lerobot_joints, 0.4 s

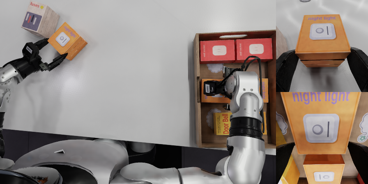R joints -11 -79 30 17 -7 -7 70, 198 -359 25, -2 0 -100, 100 -4 -2, 77. L joints -9 44 -15 0 -31 23 -35, 331 139 60, 62 -62 -48, -70 -72 2, 63. Camera 147 -198 740, 7 13 -99, 1 -99 -13
{"right_j1.pos": -11.0, "right_j2.pos": -79.4, "right_j3.pos": 29.9, "right_j4.pos": 16.8, "right_j5.pos": -7.5, "right_j6.pos": -7.3, "right_j7.pos": 70.1, "right_grip.pos": 99, "left_j1.pos": -8.7, "left_j2.pos": 44.5, "left_j3.pos": -14.7, "left_j4.pos": -0.1, "left_j5.pos": -31.1, "left_j6.pos": 22.5, "left_j7.pos": -34.6, "left_grip.pos": 81}

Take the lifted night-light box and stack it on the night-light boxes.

{"right_j1.pos": -11.0, "right_j2.pos": -79.4, "right_j3.pos": 29.9, "right_j4.pos": 16.8, "right_j5.pos": -7.5, "right_j6.pos": -7.3, "right_j7.pos": 70.0, "right_grip.pos": 64, "left_j1.pos": -8.7, "left_j2.pos": 44.5, "left_j3.pos": -14.7, "left_j4.pos": -0.2, "left_j5.pos": -31.1, "left_j6.pos": 23.2, "left_j7.pos": -34.7, "left_grip.pos": 100}
